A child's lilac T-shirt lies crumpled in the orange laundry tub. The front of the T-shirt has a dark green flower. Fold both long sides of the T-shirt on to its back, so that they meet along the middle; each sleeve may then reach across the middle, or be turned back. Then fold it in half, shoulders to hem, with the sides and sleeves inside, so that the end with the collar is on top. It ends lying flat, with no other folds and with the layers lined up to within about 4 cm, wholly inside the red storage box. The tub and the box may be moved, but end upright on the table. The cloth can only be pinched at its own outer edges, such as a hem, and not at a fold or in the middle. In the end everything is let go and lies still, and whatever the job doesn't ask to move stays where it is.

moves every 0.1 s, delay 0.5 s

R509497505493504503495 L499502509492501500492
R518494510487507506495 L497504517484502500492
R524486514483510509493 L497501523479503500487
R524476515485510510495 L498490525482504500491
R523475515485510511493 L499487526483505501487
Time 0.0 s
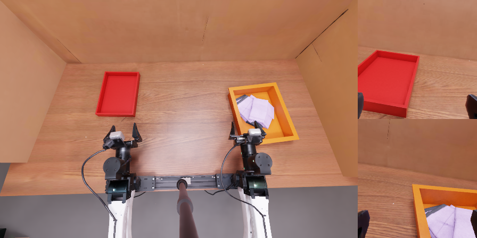C571 R572650299501507600598479500091 L440649295490506599599492511091

R523477516485510511495 L498490526482505501491
R524476517486510511493 L498491527482505501487
R524476518486511511495 L497489528483505502491
R525477518486511510493 L496489529483504502489
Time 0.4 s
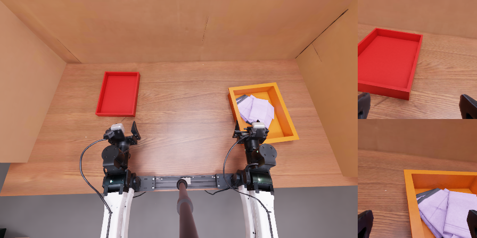C571 R578652302509525596598483495083 L439655299490528595599493512077

R525478519487511510495 L496490530483504502492
R527481518487512509492 L495495530483504501493
R527484518486513509494 L495498531483504501500
R528488519486513509493 L494505531483504501500
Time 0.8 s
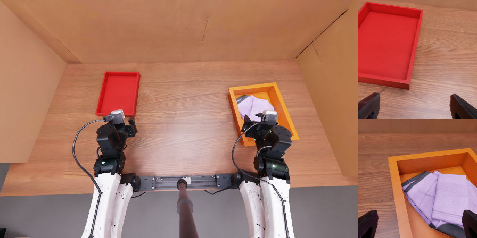C571 R586649306516549586599491487074 L438657307494553584599495510061

R529490519486513508495 L494510531482504501500
R531493519486514507493 L494513531482505501500
R532495519485514507495 L493515532482504501500
R530496517487514505494 L493516532483504502500
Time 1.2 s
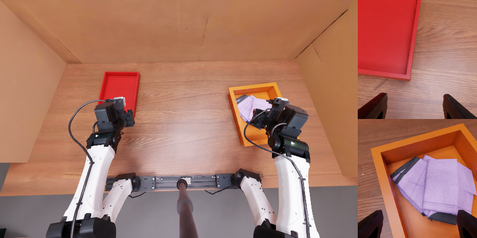C571 R593647310518570569597497478064 L438659314497575566600497508049

R528496516489513504500 L493517532482504502500
R522495512493510502500 L493516530483504502505
R518494510496508501500 L493514529486504502505
R513494506498506500500 L494512525490503502500
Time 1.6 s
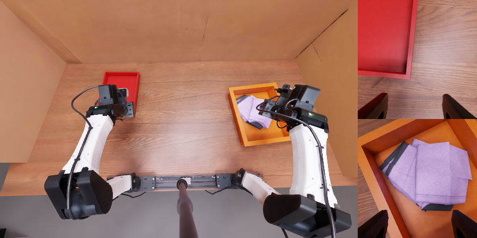C571 R601647315516585549594501467055 L437666322500590544600497506049

R511494505500505499500 L495506518495503502500
R509495504500504499500 L495505515496503502500
R508495503500504499500 L495504514495503502500
R508496503501504499500 L495506514495502502500
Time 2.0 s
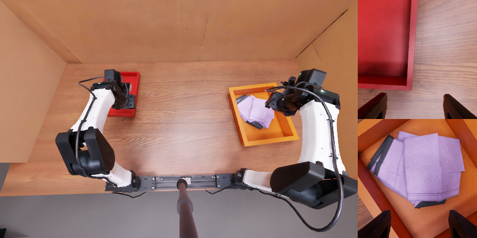C571 R607648319514593534591501458051 L435674329502598519600497504052

R508496503501503499500 L496507513495502502500
R507497503 L497505512496502502500
R504498502 L497505513496502501500
L497506512496502501500
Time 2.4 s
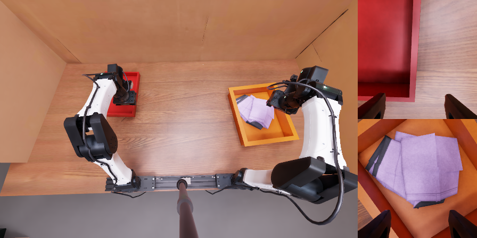C571 R608648320514594532590501456051 L434677333502600509600497502053

L498505511497502501500
L498504508
L498501507
L498500506501502502500
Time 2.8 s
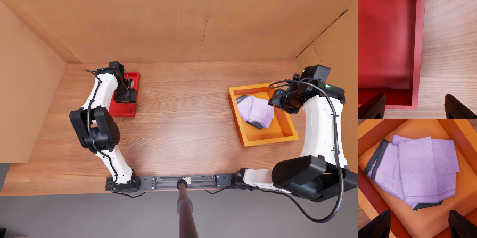C571 R609647320516593533589501454051 L433679336502600502600498502053

L498500505501502502500
L498501505
L499501504
L500501502
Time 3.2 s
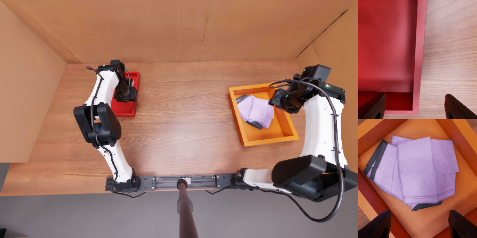C571 R610647320516593532589501454051 L433680338503600498600497502053

hold
hold
hold
R494513503495499498495 L504511501
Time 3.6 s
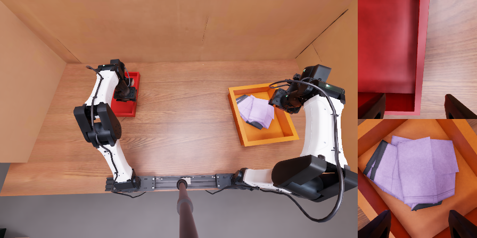C571 R610647320516593532589501454051 L433680338502600499600498501053

R488527505490497496495 L505521501
R487532505489497495500 L506526498
R483538503487496495500 L505530492496500499495
R483540499485497495500 L503528492497500499495
R484541499485497495500 L502524493
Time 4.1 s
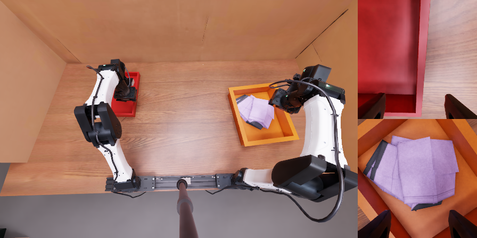C571 R610647320516593532589501454050 L433681339501600499600499500053

R488531497489498496500 L502517492
R491525496491499496494 L502514493
R491522496492499496494 L502512494
R490524496491498497500 L502513494
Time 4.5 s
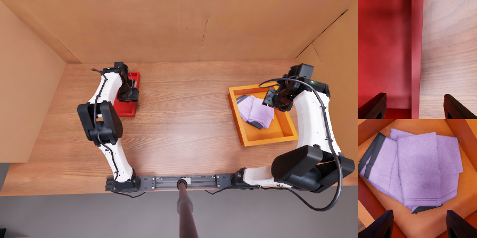C571 R607655323519595524590493457046 L434687340501600501600499499050

R490524495491498498500 L502512493
R491521495492499498500 L502511493
R492517495494499498500 L502510493
R492516495494499498500 L502509494498499499488
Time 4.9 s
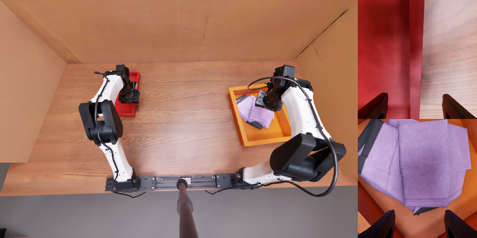C571 R604662324523596516591485461042 L434690340501600501600499499049

R492516495494499498500 L502508494498499499488
R491518495493498498500 L502508494498499499494
R492517495494498499500 L502508494
R493513494495499499500 L502508494498499499483
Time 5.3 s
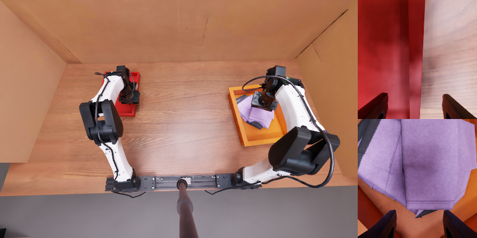C571 R602667325525596511591481463041 L434692340501600500600499499049

R494510494496499499500 L502506495498499499483
R494509494497499499500 L501503497499500499492
R494509494496499500500 L501501499
R494509494496499500500
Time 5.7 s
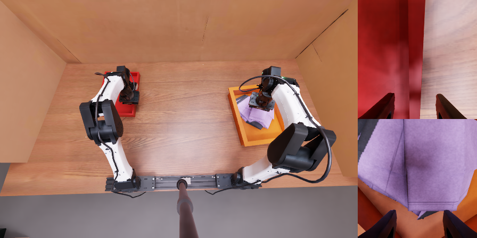C571 R601669325526596508591479464041 L434692340501600500600499499037

R496508494497499500500
R497506495 L500500500500500500480
R499503497 L500500500500500500480
L501500500500500500493
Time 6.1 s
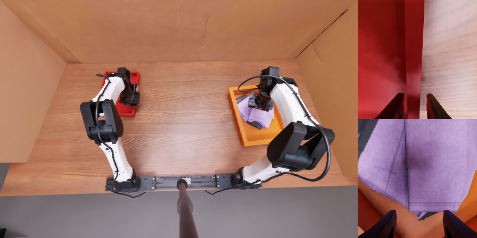C571 R601670325526596507591478464041 L434694338501600498600499499021

L501500500500500500493
L501500500500500500493
hold
hold
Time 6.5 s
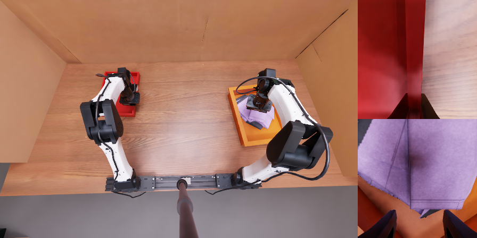C571 R599672324526596505591477466041 L434694338501600498600499499008

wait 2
R502512502504502499495 L499498499500492500493
R503524503507503498495 L497497498500484500493
R504526500505503499500 L496496496500477500493
R505520498503503499500 L494495495500471500493
R506512501 L492495494500467500493
R506509500 L491495493500466500493
R505506499 L491495493500465500493
R504503499 L489495492500465500493
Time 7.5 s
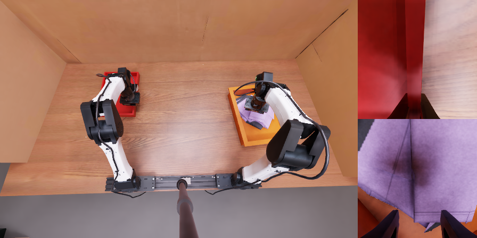C571 R600678325528596509590477464036 L434694338501600498600500502008

R504501499 L487495492500465500493
R504501500 L486495492500464500493
R504501500500500500492 L485495492499464500493
R504501500500500500492 L485495491499463501493
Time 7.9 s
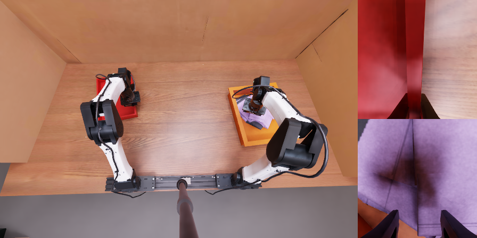C571 R600683325528595511590478462036 L435694338501600499597500525008

R503501499499500500482 L484495491500463501493
R503500499499500500485 L484495491500464501493
R502500500500500500478 L484495491500464501493
R502499500500500500485 L484495492499464501493
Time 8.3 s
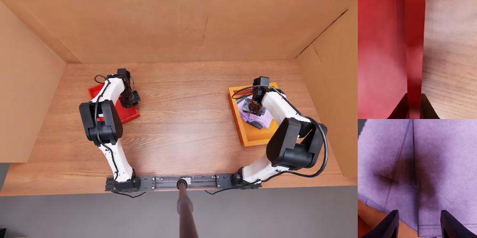C571 R600683325528595511590478462034 L434694337501600499587500549008

R501499500500500500491 L484495492499464501493
R500499501500500500491 L484495492500464502493
R500499501500500500491 L483495492500464502493
L483496491499464502493
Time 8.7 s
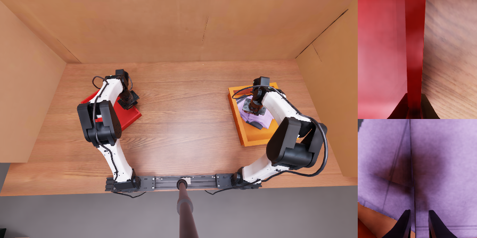C571 R601684325528595511590478462012 L433694336502600499571500571008

L483496492499467503493
L483496491499469503493
L483496492499474503493
R500498501 L483496492499478503493
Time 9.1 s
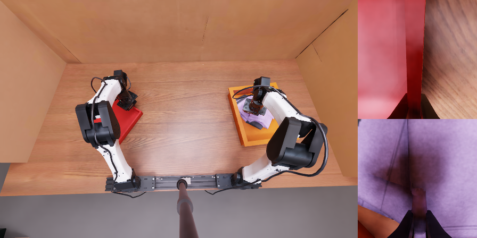C571 R601684325528595511590477462009 L432694335503600499549500587008

R500498502 L484496493499484504533
R500498502 L485496492499488504533
R500498502 L485495494499491504522
R500498502 L486493498500494503500
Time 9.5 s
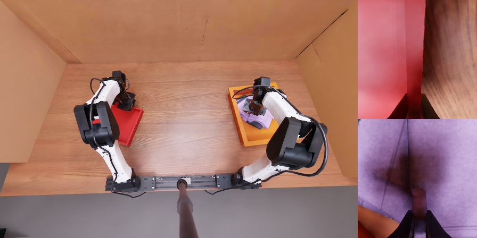C571 R601684325528595510590477462009 L431694334504600499526500597008

R500498502 L486492499501496503500
R500498502 L488492501502497503500
L493492502
L498493502
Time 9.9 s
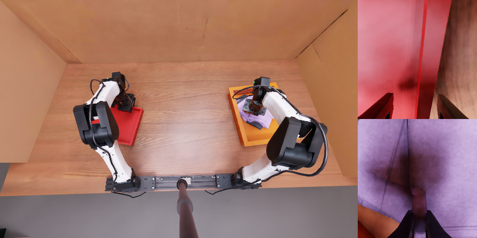C571 R601684325528595510590477462009 L430695333503600498514502599039

L499485502
L500480502
L500479503
L499481506
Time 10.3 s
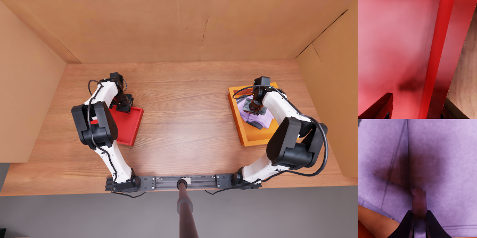C571 R601683325528595510590477462009 L427695332501600497509503600040

L499484506
L500486505502501500505
L500487505502501500505
L500486505
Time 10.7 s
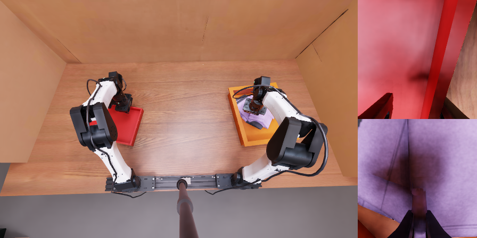C571 R601683325528595510590477462009 L427692331500600497509503600040

L500486505
L500488505
L500491505
L500494505
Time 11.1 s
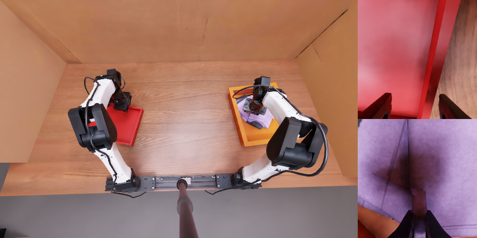C571 R601683325528595510590477462009 L426688332500600497509503600043

L500495504
L500495504
L500495504
L500496503
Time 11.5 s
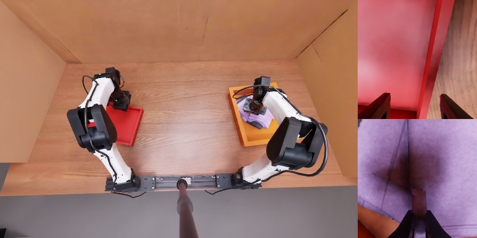C571 R601683325528595510590477462009 L426686332500600497509503600044

L500498502
hold
hold
hold
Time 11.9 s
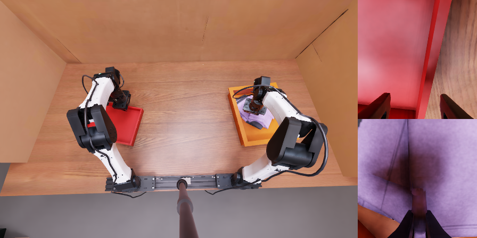C571 R601683325528595510590477462009 L426685332500600498509502600044

hold
R498479500499493504491 L507488498504506503500
R496458501498487508491 L513477496508512507500
R494440506500481512491 L518469492510516511500
R493431511503478514491 L523470492511519513500
R491429512506475513491 L523475490509520513500
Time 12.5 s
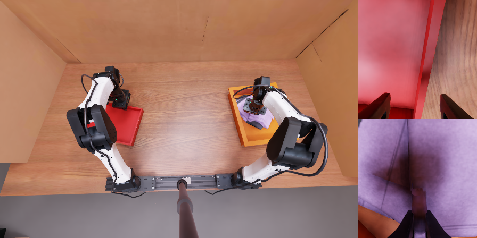C571 R601683325528595510590477462009 L426684333500600499509501600044

R489432511507474512491 L520479488507520514500
R487438510508474508491 L518479489507519514500
R487443510509474505491 L519478490508520514500
R486450509511474501491 L519479490509520515500
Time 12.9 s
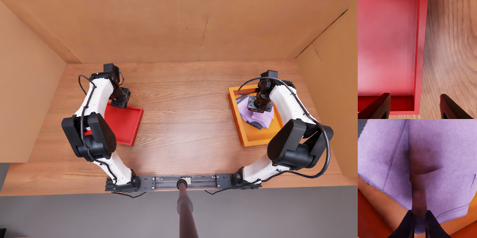C571 R601672324521598504594481472009 L429674333494599511519491598044

R486453508512473497491 L519479490509519515500
R484453505513473495491 L519483490508519516500
R483448504514473494491 L518487491508519516500
R482445504515473493491 L518493491507519516500
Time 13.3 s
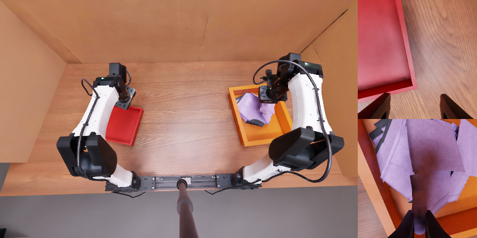C571 R599651326511599509599490493009 L436663331485595527540481590044

R482446503514473492491 L518496490507519516500
R482448503514473492491 L518498490507519516500
R482449503514473492491 L519499490507519517500
R481449502514474492491 L519499491507519517500
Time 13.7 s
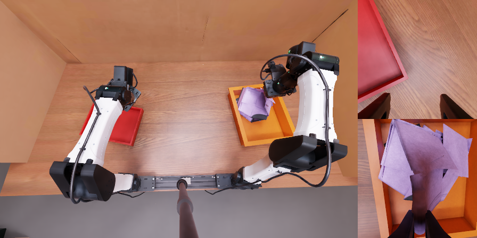C571 R598639328511597520598486514009 L443651329480587545559474576044

R480449501514475491491 L519500491507519517500
R478450501515476490491 L519500491507518517500
R478451501516477489491 L519500491507519518500
R478452501517478487491 L520500492508519518500
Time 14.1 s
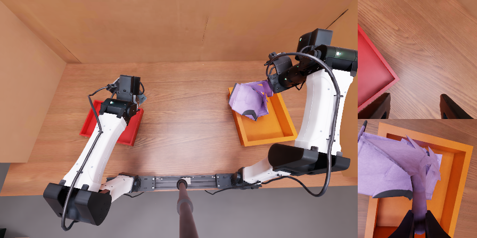C571 R595624331513593535591474534009 L449645327479576561576473559044

R479451502518479486491 L520501491508519518500
R480452500517480485491 L521502491507519518500
R482452500517481485491 L521503491507519518500
R483452500518482485491 L522503492507519518500
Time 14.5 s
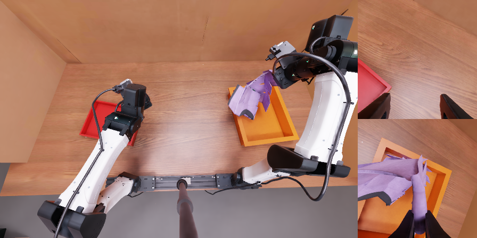C571 R591611333514586548578461548009 L456640325483563575589477539044

R483452499518482484492 L523503492507519519500
R482452497517482484492 L525503492507519519500
R482454496517483484492 L526504492507520518500
R482454498517483483492 L527504492507521518500
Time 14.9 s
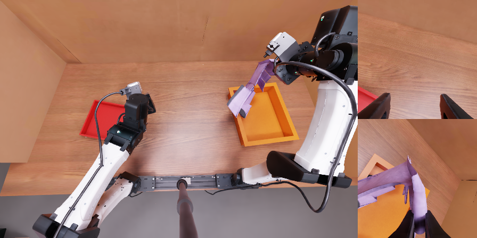C571 R585599335513576564562443554009 L462634323491549587597486518044

R481455497517482483492 L528504492508522518500
R479457497516483483492 L531505492508523518500
R477456498517483483492 L532506492508523518500
R473456498518483483492 L533506492508523518500
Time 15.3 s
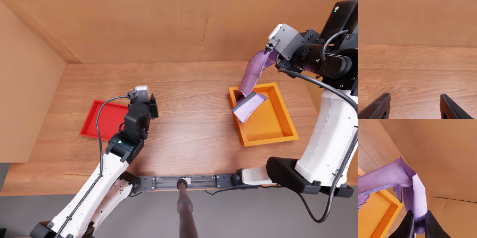C571 R581587338512561578544426551008 L468629321500535594600499500044

R471456497519484483492 L533505491508523518500
R469460496518484483492 L532506491507522517500
R468467498516485482492 L530507492507521516500
R469471501515486482492 L526510493504518513500
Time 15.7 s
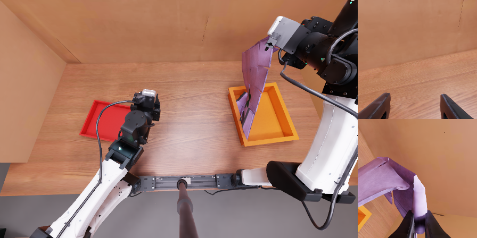C571 R577575340509546588524413543008 L474624318512522597598515484044

R469473502514487482492 L523513494502514510500
R470478501513489482492 L517514496500510507500
R470484502512492483492 L513515498499507504500
R472500503508497484492 L512516498498506503500
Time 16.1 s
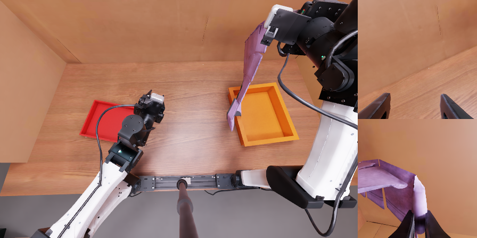C571 R570561343503525597504403525008 L480619317527514595590531470044

R476510501506503485492 L511516498497505502500
R484517498504509488492 L510517499497505502500
R491518495503512490492 L510517499497505502500
R497516494502513492492 L509514499497504502500
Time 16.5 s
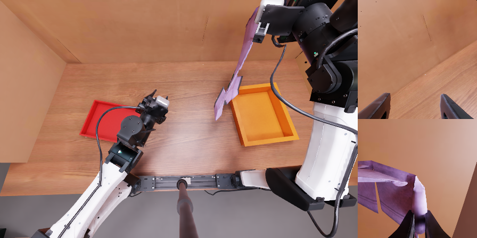C571 R561552346495508600486401507008 L484618315535511593584540463044

R502507492502510495492 L506510500498503501500
R503504491503509496492 L503506500
R502501491503508496492 L501504501
R500503491503506496492
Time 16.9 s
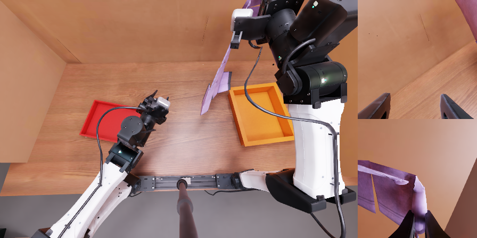C571 R551557349495503600474404502008 L485619315537512592583541462044

R500503491502506497492
R500506492501505497500
R500504493501503497500
R500504493501503497500
